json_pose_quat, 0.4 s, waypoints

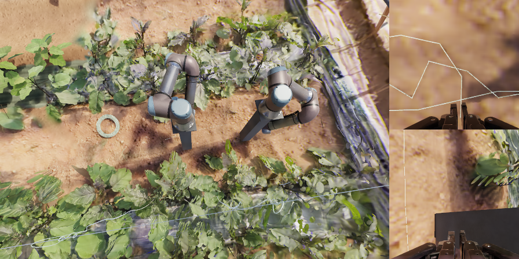R -120 -302 306, 57 17 -81, 82 -5 57, 9. L -95 537 128, -2 -1 -100, 7 -100 1, 8. Camera 475 -292 2102, -30 4 -95, 14 99 0
{"right": {"position": [-0.120, -0.302, 0.306], "rotation": [0.150, 0.671, 0.673, 0.273], "gripper": 0.009}, "left": {"position": [-0.095, 0.537, 0.128], "rotation": [0.004, 0.999, 0.033, -0.010], "gripper": 0.008}}

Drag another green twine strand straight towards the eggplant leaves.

{"right": {"rotation": [0.150, 0.672, 0.672, 0.273]}, "left": {"position": [-0.078, 0.535, 0.113], "rotation": [0.004, 1.000, 0.027, -0.013]}}
